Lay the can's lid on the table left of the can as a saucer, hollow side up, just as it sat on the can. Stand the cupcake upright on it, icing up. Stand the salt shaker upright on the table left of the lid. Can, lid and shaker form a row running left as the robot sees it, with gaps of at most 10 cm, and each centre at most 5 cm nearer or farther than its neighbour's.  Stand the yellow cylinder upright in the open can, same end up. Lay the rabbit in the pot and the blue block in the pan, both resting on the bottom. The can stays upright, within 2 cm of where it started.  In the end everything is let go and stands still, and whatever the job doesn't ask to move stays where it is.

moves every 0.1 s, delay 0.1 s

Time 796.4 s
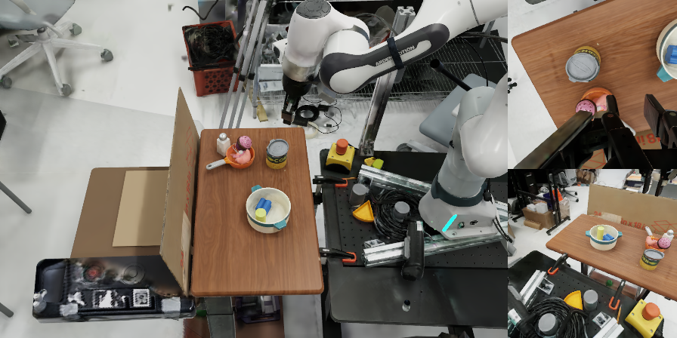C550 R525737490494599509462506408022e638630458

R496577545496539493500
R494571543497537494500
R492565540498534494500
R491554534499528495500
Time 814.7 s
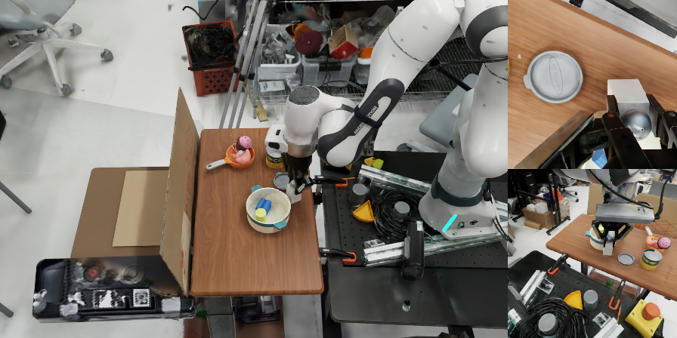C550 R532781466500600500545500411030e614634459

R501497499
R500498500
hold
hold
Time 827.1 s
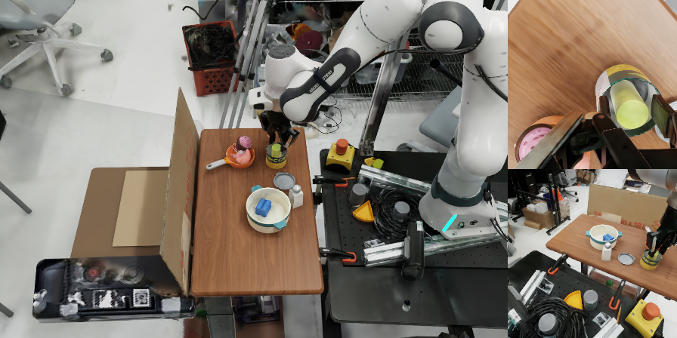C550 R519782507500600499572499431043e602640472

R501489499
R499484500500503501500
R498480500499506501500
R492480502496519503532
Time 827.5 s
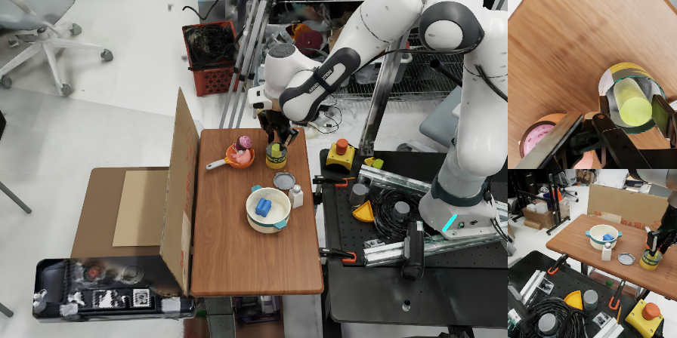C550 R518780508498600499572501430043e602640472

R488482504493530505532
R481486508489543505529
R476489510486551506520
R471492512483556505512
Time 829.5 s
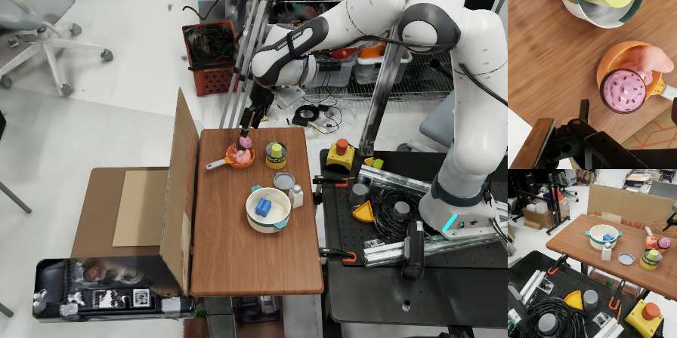C550 R496776515469592475457463418075e595646479

hold
R502501501
hold
hold
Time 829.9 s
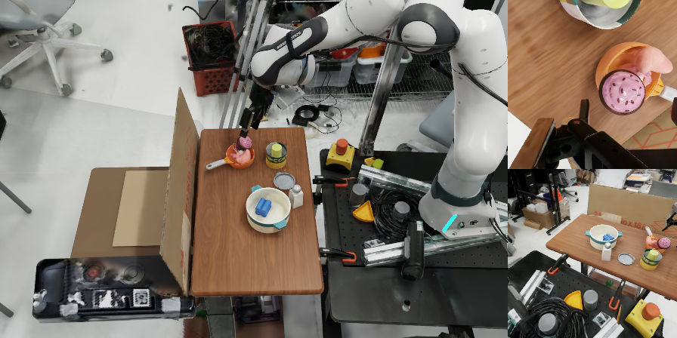C550 R496777515470592475457463418075e595647479

hold
hold
hold
R497505499503501500500
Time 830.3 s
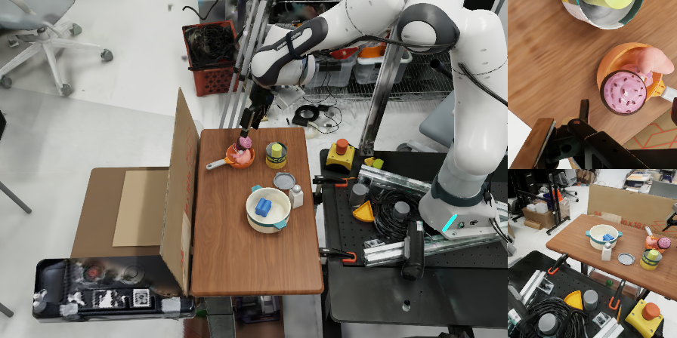C550 R497777515470592475457464417075e595647479

R493511498505502500500
R490519495506502500500
R488526493508502501500
R489528493506502501500
R492527494505502501500
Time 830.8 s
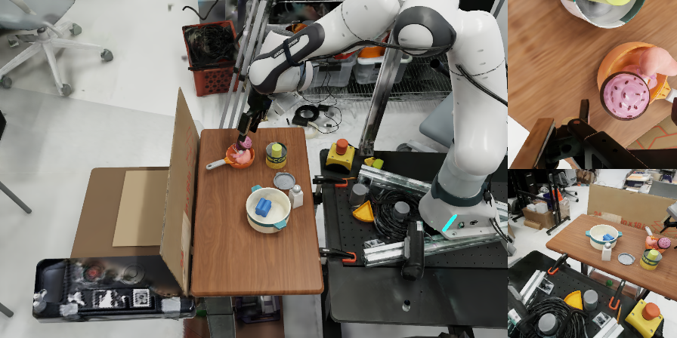C550 R494782513471593479456467416075e592649479

R495519497503502501500
R496510500503502502500
R496503502502502502500
R495500501502502502500
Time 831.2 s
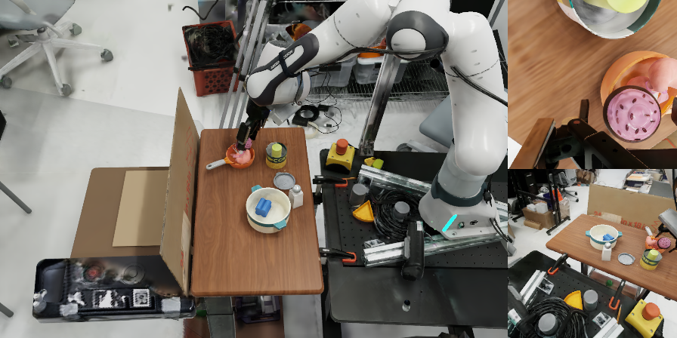C550 R494787512472594480456469416075e590651480

R496499501502501502490
R496500500502501502490
R497500499501501502486
R499501499501501501494
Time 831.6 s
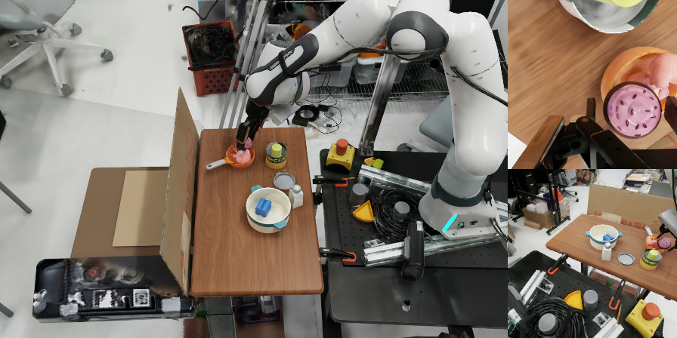C550 R493786513470594481455469416064e589651480

R502501499501500501460
R503502499501499500460
R504501500500499500460
R504501500500499500460
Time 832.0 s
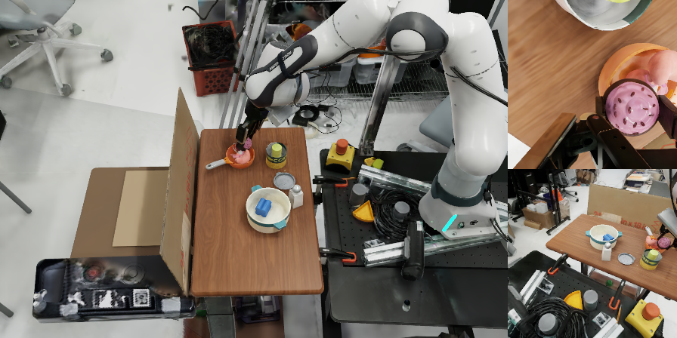C550 R493786512469593482454469417051e589651479

R506492501500499500460
R507484502500499500460
R510472503
R512460504
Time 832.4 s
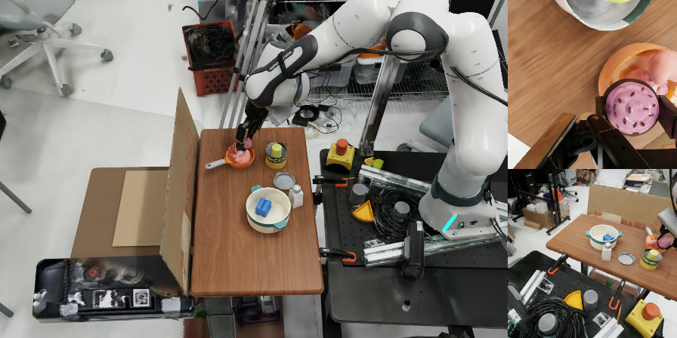C550 R492785513469593483454469417051e590650479

R517456499498501497490
R521455493496503494490
R534454478490513485490
R546452465485522478490
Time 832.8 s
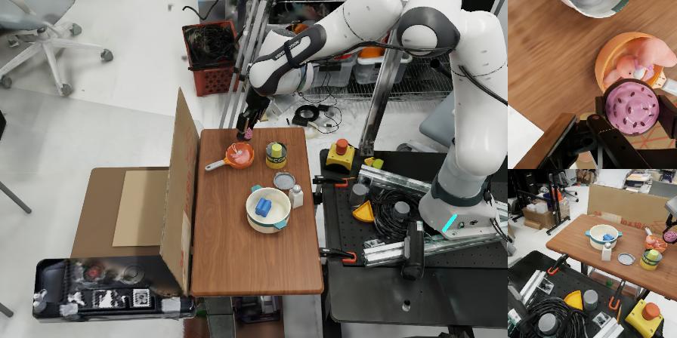C550 R495774513470594481451468419051e596645476

R558453454483531469490
R566454448482536463490
R568476448485537462490
R566497451488536462490
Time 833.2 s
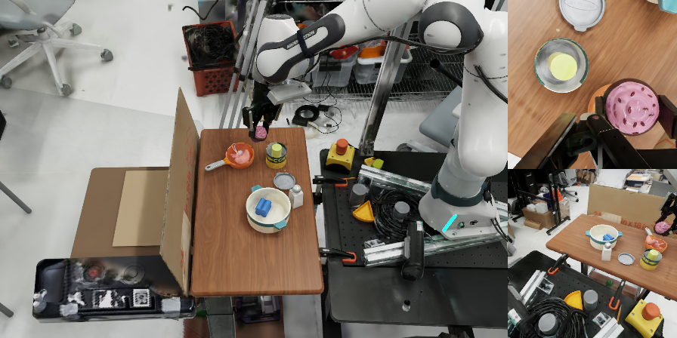C550 R508763499492595469420475446051e603640471

R555529462492528469490
R545552470495521475490
R532558482498513482490
R520557489499509488490
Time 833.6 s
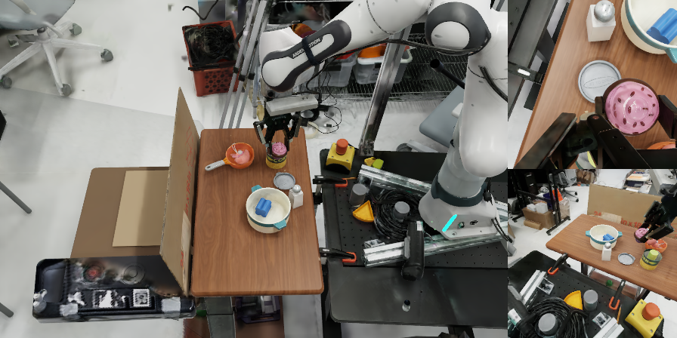C550 R522773487508592461406495467051e602640470

R509543495500506493490
R504529498500504496490
R501514499500503498490
R499504499
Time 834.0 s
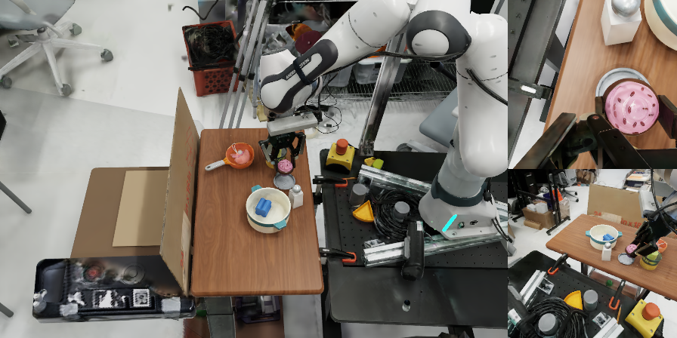C550 R525786486512591461404499470051e596644471

R498498499
R499497499
R499497499
R499497500
R499497500
R500497500
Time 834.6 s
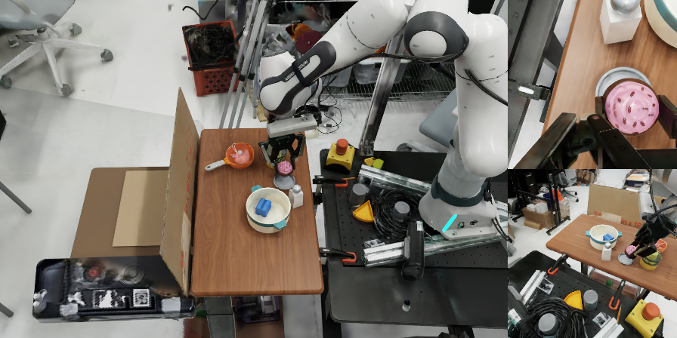C550 R524786486511591461404499471051e595644471

R500497499
R501498499
R502498499
R502498500
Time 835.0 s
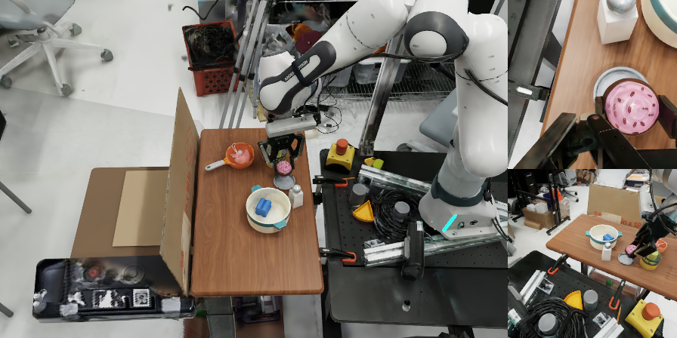C550 R524786486511591461404500472051e595644471

R502498500
R502498500
R502498500
R502499500
R502499501
hold
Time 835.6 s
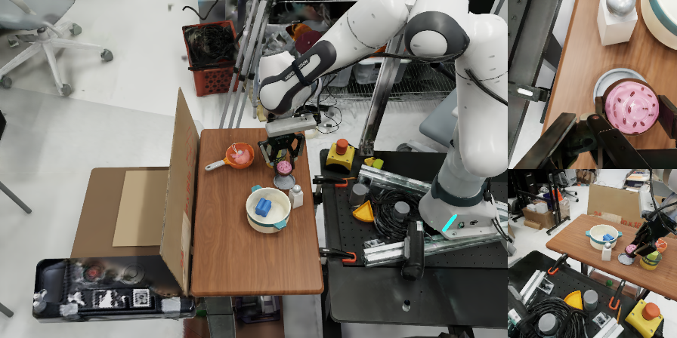C550 R524785486511591461404500472051e595644471

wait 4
R499508499
R496516498501499499490
R498523495
R500529493
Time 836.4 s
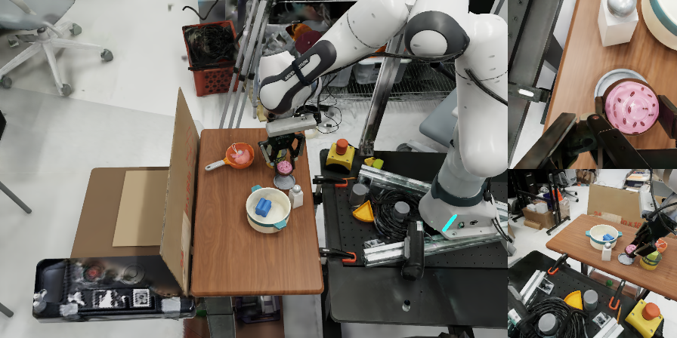C550 R524786485512591460404500472051e595645471

R498526496
R496521499
R495515501
R494510502
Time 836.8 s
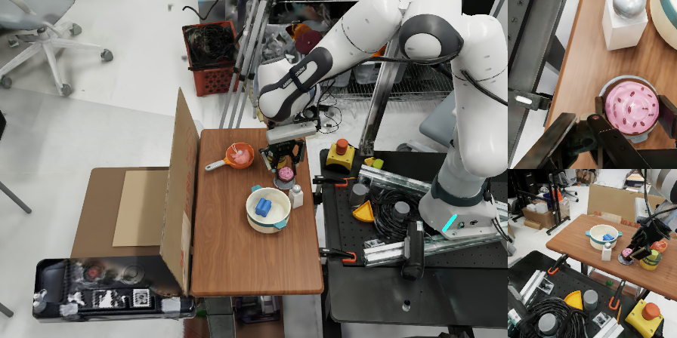C550 R526790484514591460404502471051e593646472

R494509502502501502517
R494509502502501502517
R496508501501501501517
R497507499500501501511
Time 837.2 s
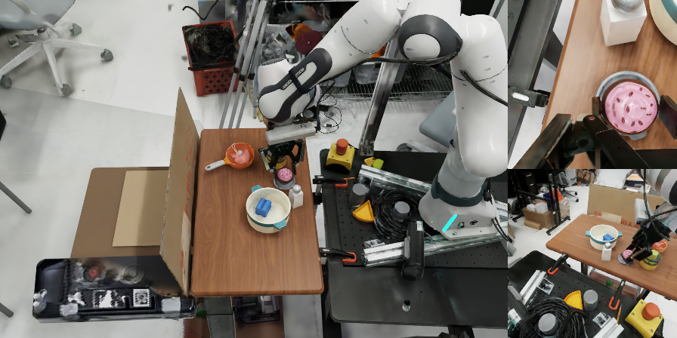C550 R525791484513591461404501472065e592646472

R498496499
R498485499
R499467499
R500452499500499501500
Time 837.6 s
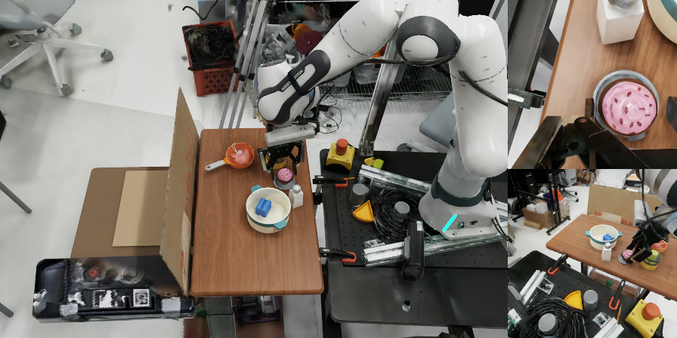C550 R524792484512592462404501472067e592646471

R497449487503490505500
R495451477507481508500
R492465460513467512485
R489478447517456516485
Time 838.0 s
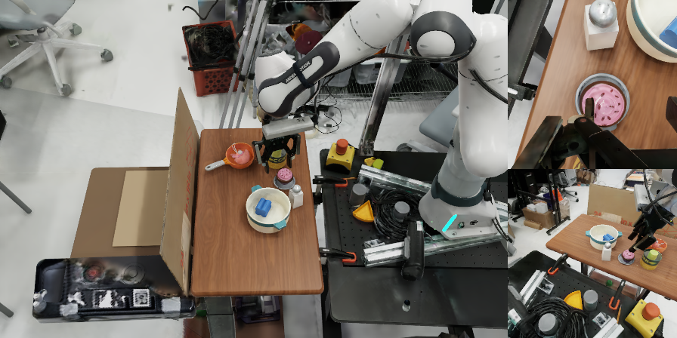C550 R518779480509594468409495459064e598642467

R488490444519452516488
R488496446519452515500
R491499458517458511500
R493500470514463508500
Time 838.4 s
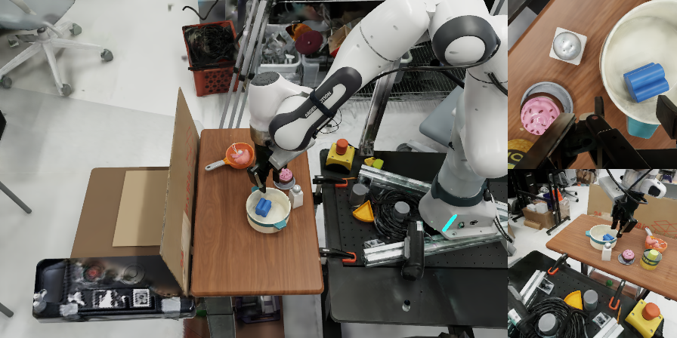C550 R512778463505599487433493426052e601639460

R497501484511473505500
R499502494508481503500
R501502502505488502500
R502501506503492501500
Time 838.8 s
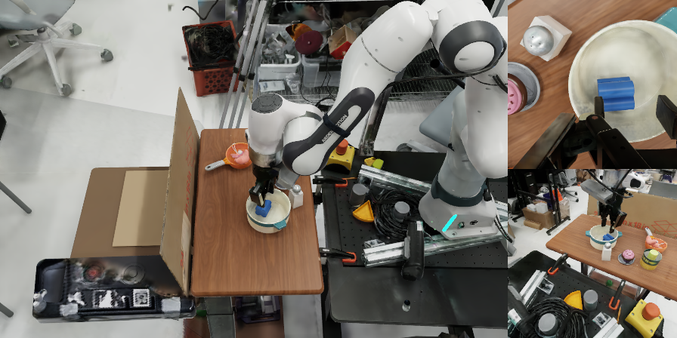C550 R510779454501600498454498411052e601639456

R503500507502495500500
R503500507502496500500
R503499507502496500500
R503499507502496500500
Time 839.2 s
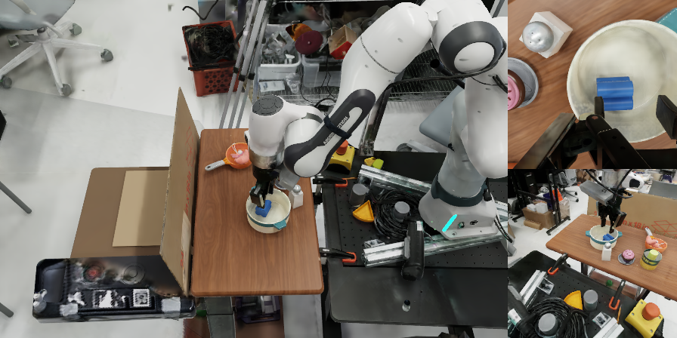C550 R510780454500600499457499410052e601639456

R503499506
R503499505
R502499504
R502498502
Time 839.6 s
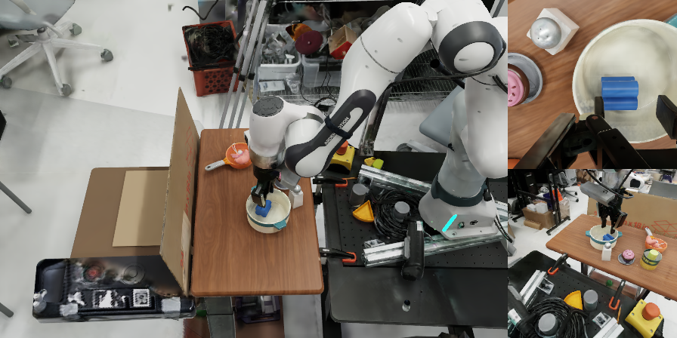C550 R510780455500600500460500408052e601639456

R501498501
R501497500
R501497500
R501498500
R501498500
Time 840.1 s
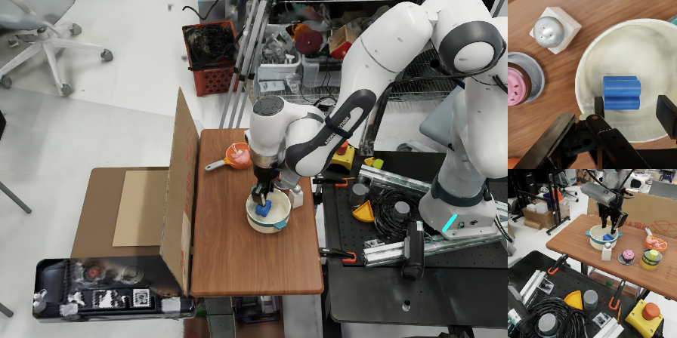C550 R510780456500600500460500408052e601639456

hold
hold
hold
hold
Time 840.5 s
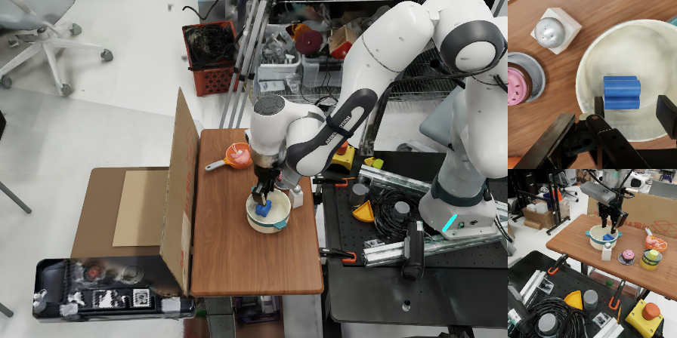C550 R510779456500600500460500408052e601639456

hold
R499507498
R498514496
R497522497
R496530497
R495534498
R496535498
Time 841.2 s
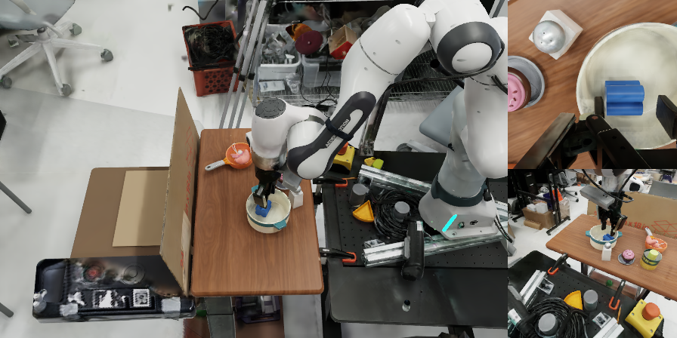C550 R511784456500600500460500408052e599640456

R495526498
R495518498
R495510498
R494506498
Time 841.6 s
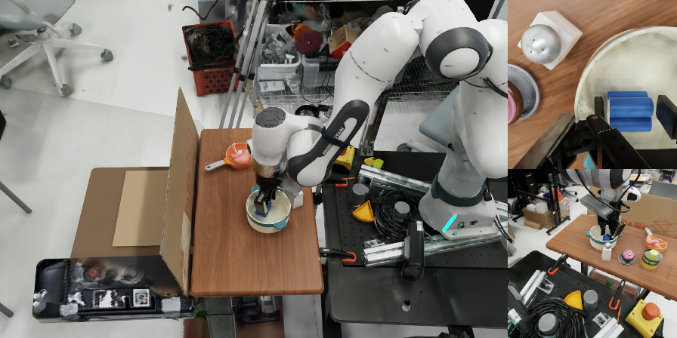C550 R512789456500600501460501408052e595642456

R494505498
R495505498
R495505498
R496505498
R497504498500501500460
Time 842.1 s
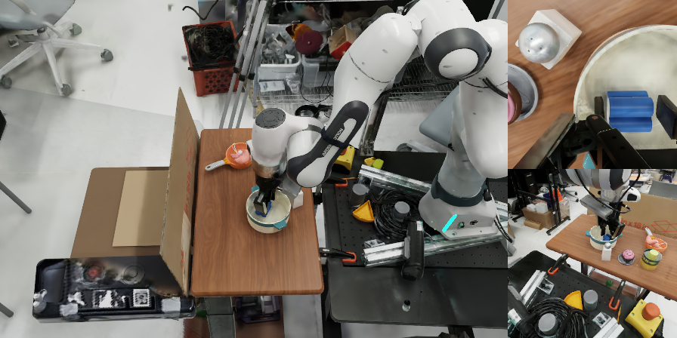C550 R511790456500600501460500408052e595643456

R498502498500501500460
R499501499500501500460
R500499499500501500460
R502491498500501500460
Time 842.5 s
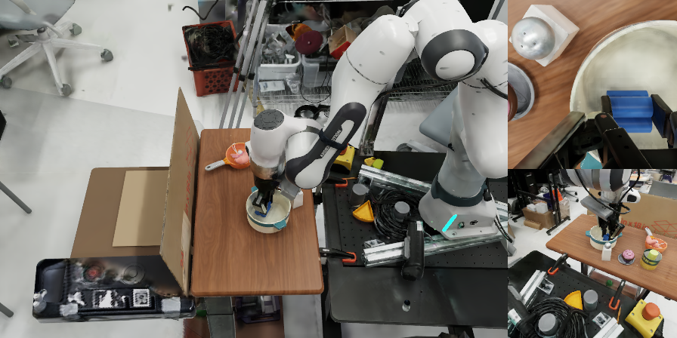C550 R510791456500600500460500408040e594643456

R503483498500501500460
R505463496
R508443495
R511429496
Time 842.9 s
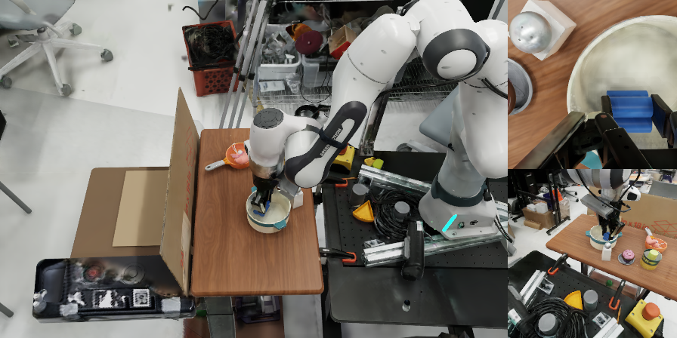C550 R509786455499600500460500408040e597642456

R513423497
R514432499
R513444500
R503469508
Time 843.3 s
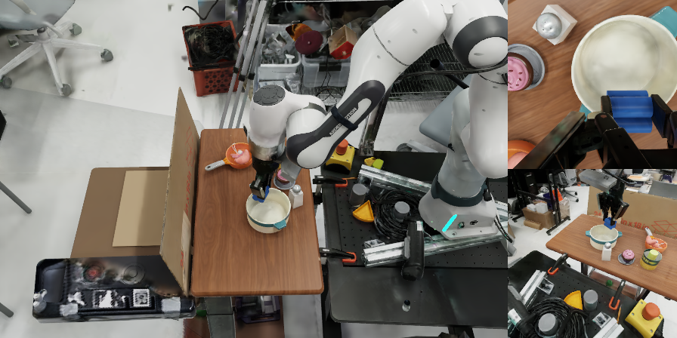C550 R509767455498600500460499408040e607636456

R493490516
R477515529500501497490
R464534541500501497490
R456546546500500497490
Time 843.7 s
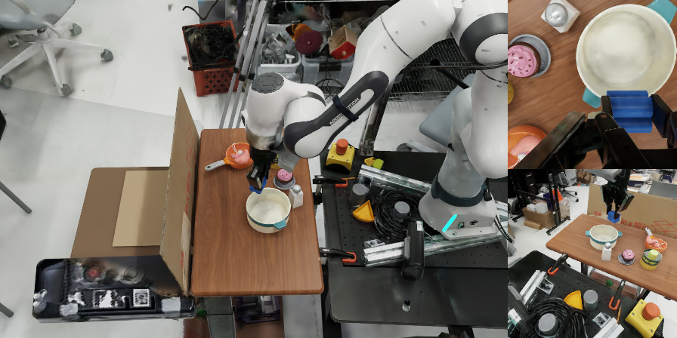C550 R505766460498600501458500409040e605638457

R451552545
R455548537
R460541529
R471528519
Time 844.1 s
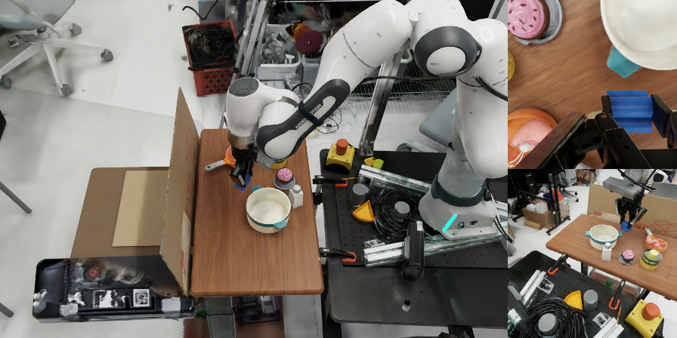C550 R493781472500600502458501409040e591646460

R479518512
R487507507
R493501504
R496497502
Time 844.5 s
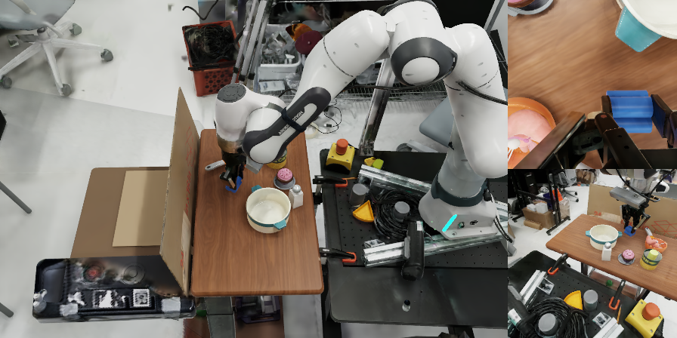C550 R488786474500600502458502409040e584651462

R499496502
R500497502
R500497502
R501497502
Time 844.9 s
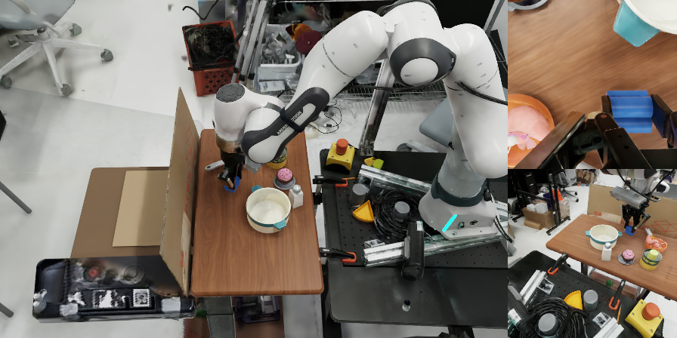C550 R487786474500600501458501409040e584652462

R501498502
R502498501
R502498500
R502498500
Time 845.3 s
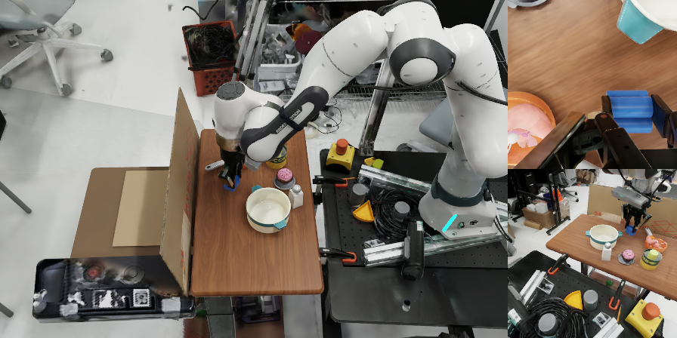C550 R487785475500600500459500409040e584652462

R502498499
R502498499
R502498499
R502498499
R502498499
R502499499
R502499499
R502500499
hold
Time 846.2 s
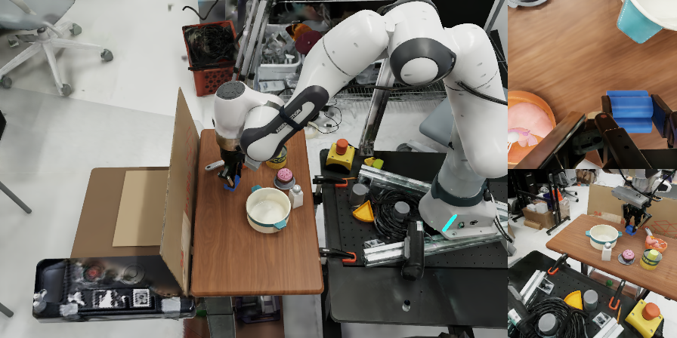C550 R487785475500600500459500409040e584652462

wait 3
R499506500
R497513500
R498519500
R498525500
R496523500
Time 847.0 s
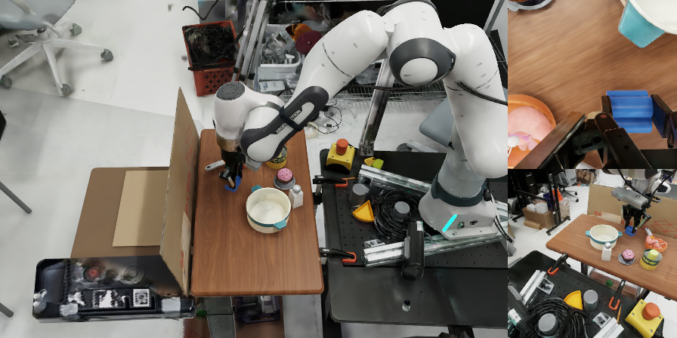C550 R489787475501600500459501409040e583652462

R493518500
R492512501
R491508501
R491507501500500502516
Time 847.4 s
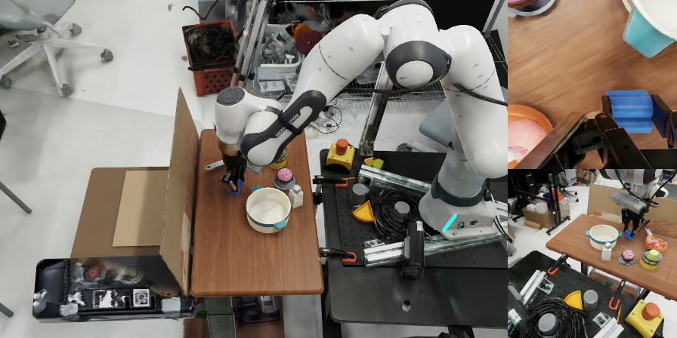C550 R489790475502600500459501409040e582653462

R491507501500500502516
R492507500500500502516
R492507501500500502510
R492498501
